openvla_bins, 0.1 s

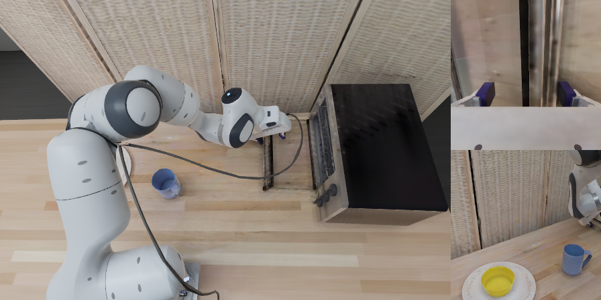R 177 -44 1014, 54 41 74, -84 18 51, 80. Camera 927, -7 -46 -89

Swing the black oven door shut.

130 128 128 128 128 128 254
